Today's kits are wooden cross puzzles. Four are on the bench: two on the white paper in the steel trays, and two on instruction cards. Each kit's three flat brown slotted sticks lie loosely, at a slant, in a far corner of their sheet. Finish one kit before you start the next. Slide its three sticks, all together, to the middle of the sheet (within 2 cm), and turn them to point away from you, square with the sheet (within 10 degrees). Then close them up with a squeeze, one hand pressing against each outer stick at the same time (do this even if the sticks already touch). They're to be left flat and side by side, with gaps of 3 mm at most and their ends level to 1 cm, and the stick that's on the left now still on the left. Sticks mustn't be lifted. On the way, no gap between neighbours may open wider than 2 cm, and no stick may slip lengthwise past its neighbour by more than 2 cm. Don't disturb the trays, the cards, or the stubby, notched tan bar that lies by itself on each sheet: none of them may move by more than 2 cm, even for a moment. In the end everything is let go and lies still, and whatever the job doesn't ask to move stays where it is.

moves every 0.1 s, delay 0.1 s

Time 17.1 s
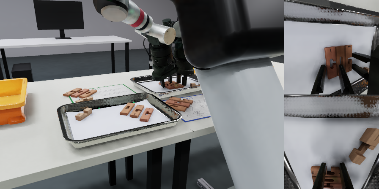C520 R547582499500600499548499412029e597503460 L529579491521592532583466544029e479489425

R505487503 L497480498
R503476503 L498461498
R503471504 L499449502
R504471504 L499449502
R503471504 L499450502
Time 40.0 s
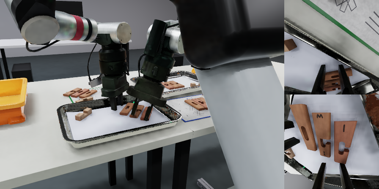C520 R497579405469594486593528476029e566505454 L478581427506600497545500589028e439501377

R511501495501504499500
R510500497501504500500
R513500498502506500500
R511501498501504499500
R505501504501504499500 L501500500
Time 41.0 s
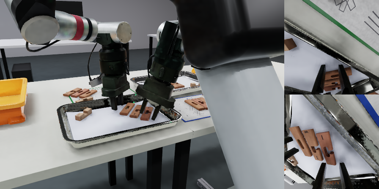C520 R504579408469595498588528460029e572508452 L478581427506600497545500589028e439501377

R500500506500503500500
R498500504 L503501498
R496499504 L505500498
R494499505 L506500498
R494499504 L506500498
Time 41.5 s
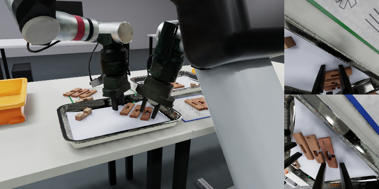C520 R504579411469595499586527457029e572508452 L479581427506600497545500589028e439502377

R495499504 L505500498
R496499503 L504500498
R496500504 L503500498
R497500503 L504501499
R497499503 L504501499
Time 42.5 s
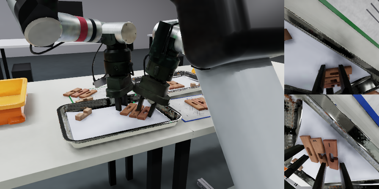C520 R501579413469595499586527457029e571507453 L482581426506600497545500589028e440503377

R497499502 L503500499
R497499502 L503501499
R497499502 L502501499
R497499501 L502500499
R497499501 L502500498
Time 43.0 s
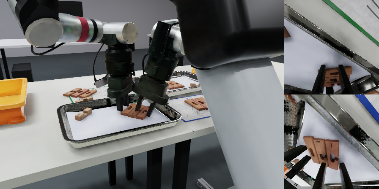C520 R500579414469595499586527457029e570506454 L483581426506600497545500589028e441503378

R497499501 L503500498
R496499502 L503500498
R497499502 L502500499
R497499501 L502501499
R498499501 L502501499
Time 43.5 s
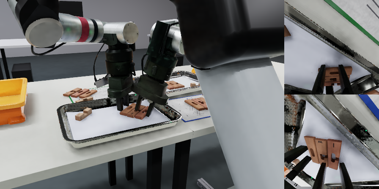C520 R500579414470595499586527457029e570506454 L484581425506600497545500589028e441503377

R498499501 L502501499
R498499502 L502500499
R498499502 L502500499
R498499501
R498499501
R498498501501498500500 L500500497500498499500
R497497500501496500500 L499499495500495499500
R495498498500492501500 L496499491500491500500
R495499496500489501500 L494499488500489500500
R495499497500490501500 L495499490500490499500
R495499497501490500500 L495499490500490499500
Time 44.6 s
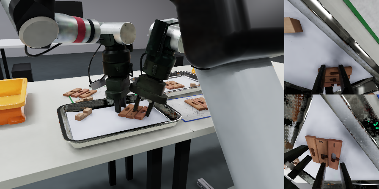C520 R499579413470595495591527468030e568505455 L481581422506600498533500594028e440503372

R494500497501489500500 L494499489500488499500
R494500497500490501500 L495499490500490499500
R494499498500490501500 L496499490500490500500
R494499497500488500500 L496499489500488500500
R494499497500490501500 L496499490501490499500
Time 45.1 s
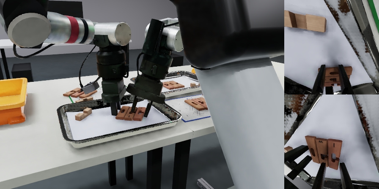C520 R497579411472595489595527487030e564502457 L478581416506600498514501599028e438502365

R494499497500490501500 L496499491501490499500
R494499496500488501500 L496499489500488499500
R494499497501491501500 L497499491500490499500
R494499496500490500500 L497499491501490499500
R493499496500487500500 L496499489501488500500
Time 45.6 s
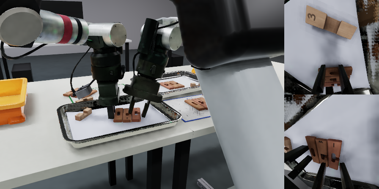C520 R495579409475595484596527508030e560498458 L475581410507600500492500600028e437500357

R493499497500491501500 L497499491500491500500
R493499496500490501500 L497499491500490499500
R492499495500487501500 L497499490501487499500
R493499495500491501500 L497499492501490500500
R493499495499491501500 L498498492501490500500
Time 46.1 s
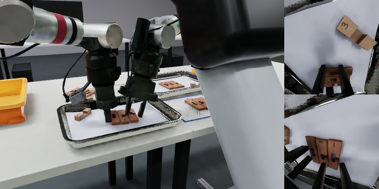C520 R492579408478595480593527525030e555496458 L473581405506600501474501597028e438498351

R492499494499487500500 L497498490501488499500
R493499495500491500500 L498499494501491499500
R495499496500495501500 L499499497501494500500
R497499497499495501500 L500498499501495500500
R497499496499497501500 L501499501501497499500
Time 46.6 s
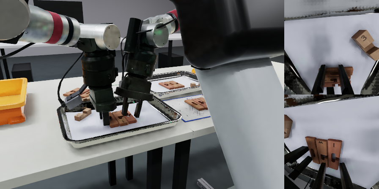C520 R490579406481595476588527539030e551494456 L471581400506600502460501591028e438497345

R496500497 L502500504
R496500496 L502500504
R497499496 L503499504
R497498496 L503499505
R497498496 L503499505
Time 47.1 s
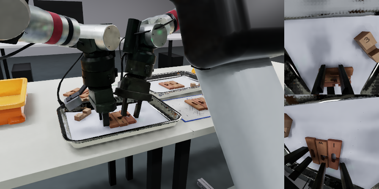C520 R490579406482595476588527540030e551493456 L471582400505600501458501591028e438497344

R500499497 L501499503
R502500498 L498499502
R504499499 L496498501
R506499500 L494498500
R506488500 L489481508
R505477500 L485465516
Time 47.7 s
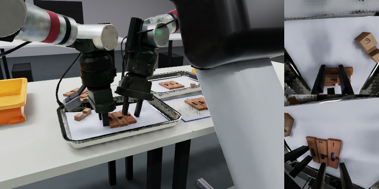C520 R491577407481595476587528540029e552492458 L471579399508600501458502591028e436494345

R503470501 L482458524
R504470501 L483458523
R503483501e503497505 L488475515
R501495500e502502500 L493492508
R503502499 L496499502
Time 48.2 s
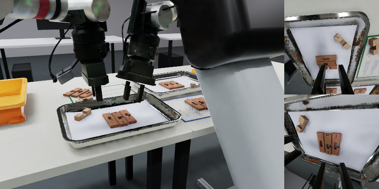C520 R492566407480595476587528540029e553489462 L466564406507600502458501591028e431489349

R502501499 L496499502
R502501499 L496499502
R502501499 L497499502
R502501499 L497499502
L498499502
hold
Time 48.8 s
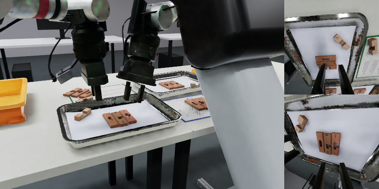C520 R492567407480595476587528540029e554489462 L465564407507600503458500591028e431489349

hold
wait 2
R495500506501500501500e500500500
R481501522503501504500e501500501
R463501546505502509500e503500502
R453500568508504512500e506501504
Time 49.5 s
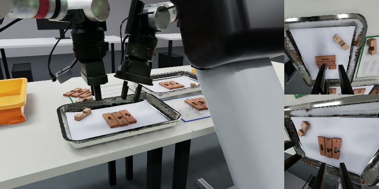C520 R485567415475594479585532541029e554489463 L465564407507600503458500591028e431489349

R454500586511505512500e507501504
R463500594512505511500e507501504
R475500597513505509500e508501504
R487501588513505506500e507501504
R496501570510504504500e505501503
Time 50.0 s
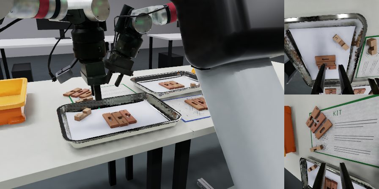C520 R469567457459591500582537543029e557490464 L465564407507600503458500591028e431489349

R500500544506502502500e504501502
R501500519502502501500e502500501
R499499504
hold
hold
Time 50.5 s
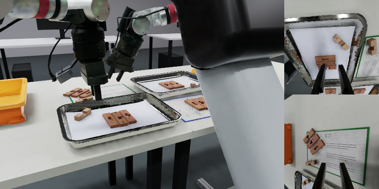C520 R469568472457590507582536543029e559490465 L465564407507600503458500591028e431489349

hold
L498501502501501501500e500500501
L492504509501502502500e501503504
L486507518502504503500e501506509
L479509527504506505500e502508513
L473510536505508506500e503510518
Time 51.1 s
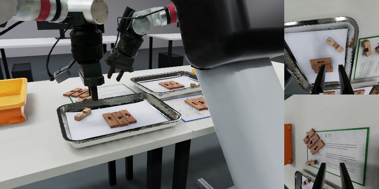C520 R469568472456590508582536543029e559490465 L460566412503600505462496592028e431491352

L469510541504509507500e504511523
L464509547504510508500e504512527
L463508549504511509500e505511531
L462506550503512510500e506510533
L464504550502513510500e508509536
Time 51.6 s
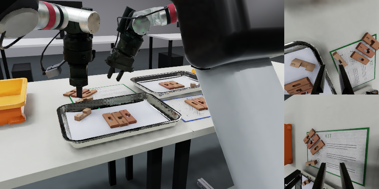C520 R469568472456590508582536543029e559490465 L442571434490599512482486597028e434496365

L467502548501514509500e509506538
L469500546499514509500e510504539
L472498543498514509500e511501540
L477497540497514508500e511499538
L481496536496514507500e512497536
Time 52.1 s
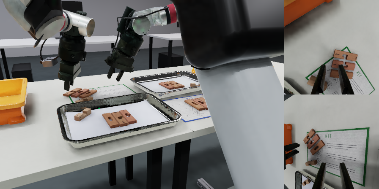C520 R469568472456590508582536543029e559490465 L425572457477596515511487599028e438499383

L485495531496513506500e512495533
L488494527496512506500e511494529
L491495521496510505500e510494525
L495495517496509504500e508494520
L496496512497507503500e506495515
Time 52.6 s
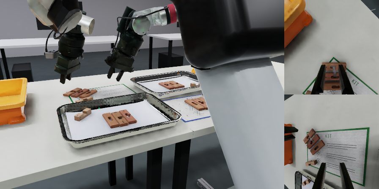C520 R469568472456590508582536543029e559490465 L418570470469594513533497595028e444497398

L498498507498504501500e504497508
L500500502e502499503
hold
hold
hold
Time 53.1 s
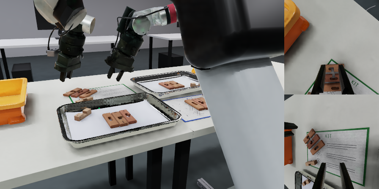C520 R469568472456590508582536543029e559490465 L418569473469594512537500593028e446495402

hold
R500504500 L500504500500500500505
R500508500 L500508499500500500505
R501511498 L501510498
R501511497 L501511498
R500511498 L501511497
R500511498 L501511497
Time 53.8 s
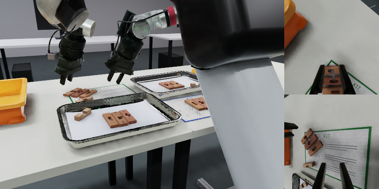C520 R468571473456589508582537543029e558491463 L418573473469594512537500593033e447496403

R501511498 L501511497
R501511497 L501511497
R501509497 L500509498
R500509497 L501510498
R500510498 L501510499
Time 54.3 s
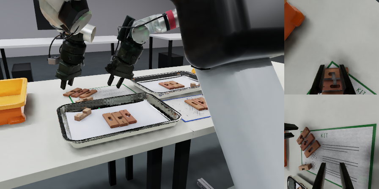C520 R468576473456589508582537543029e556493461 L418578472469594512537500593033e449497403

R501510498 L501508500
R501507498 L503505499
R501504498 L505504498
R500503498e497496501 L505504497
R501502498e497496502 L504502497
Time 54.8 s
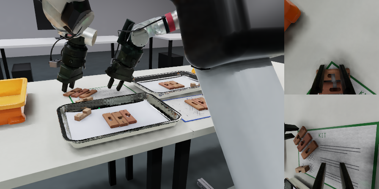C520 R468579472456590508582537543029e555494459 L420581472469594512537500593033e450498403

L505501498
L505501498
L504501497
L504501498500500499500
L503501498
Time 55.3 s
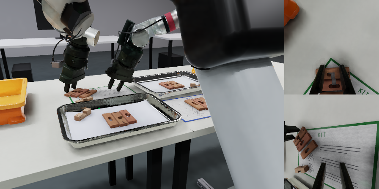C520 R469579472456590508582536543029e555493460 L422581471469594512537500593033e450499402

L502501498
L502501498
L502501498499500499500
L502501498
L502501499
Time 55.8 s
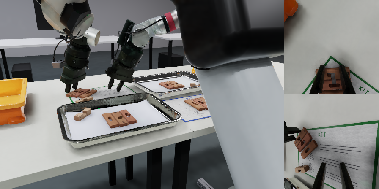C520 R469579472456590508582537543029e555493460 L423581470470595512537500593033e450499402

L503500499
L504500499
L502501498
Re497495502 L502501498
Re497495502 L502501498
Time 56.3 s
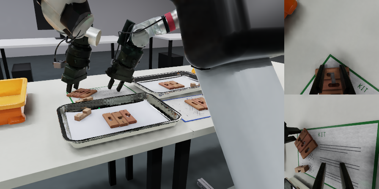C520 R469579471457590507583537543029e555493460 L425581470470595512537500593033e450500401

R499499503 L502501499499500499500
L503501498
L502501499
hold
hold
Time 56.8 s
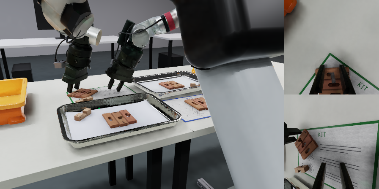C520 R469579472456590508582536543029e554492460 L425581470471595511538501593033e450500402

hold
hold
L503501495500493498500
L505501490499486496500
L506500489499484496500
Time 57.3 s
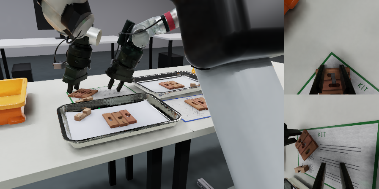C520 R469579472456590508582536543029e554492461 L426581469472596509531500595033e450500401

R499500501 L506500489499483496500
L507500490499483496500
L508500490500484496500
L508500490500484496500
R499500501 L509501491500484496500
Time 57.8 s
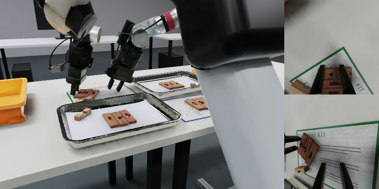C520 R468579472456590508583536543029e554491460 L430581462478598499497500600033e452501401

L510500493501484496500
L510500492501483495500
L510500492501483495500
R499500501 L511501493501484496500
L512501494501484496500
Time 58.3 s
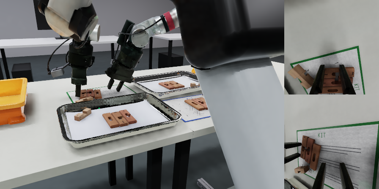C520 R468579472456590508582536543029e554491460 L434581459486599496470500595033e453503399

R500500501 L512500495502483496500
L511500500502491496500
R500500501 L510501504502498496500
L509500506502500497500
L505500504
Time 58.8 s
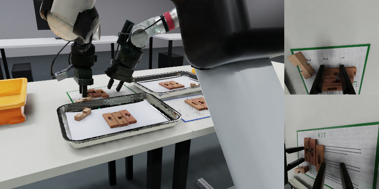C520 R468579473456590508582536543029e553491460 L440582458494600497453500589033e454505398

Re497495502 L505500504501500498500
R499500501e497495502 L506499505501500497500
R501500502 L506499506
L505499505502500498500
L505499504
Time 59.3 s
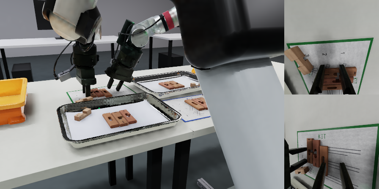C520 R468579473456590508582537544029e553490460 L443582460498600498453500588033e455505399

R499501500 L504500503502500498500
R497500499 L504500504502500497500
R496500498 L504499503
R496500498 L503499503501500498500
R497499499 L503499503
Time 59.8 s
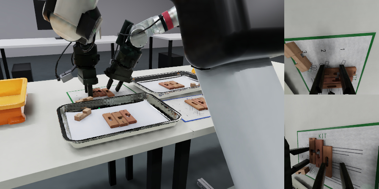C520 R467580473457590508583536543029e552490460 L445582461501600501453500588033e455505398

R496499498 L502499502
R496499498 L502499502501500499500
R496499498 L501499502
R497499499
R497499499 L500500501
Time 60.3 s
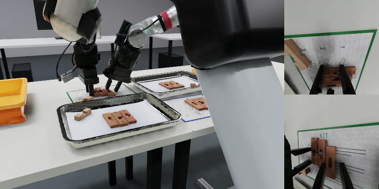C520 R466580472457590508583536543029e550490459 L446582462502600501453500588033e455505399

R496499499 L501500501
R496499499
R497498499 L501499502
R497498499 L501499502
R496498498 L501500501
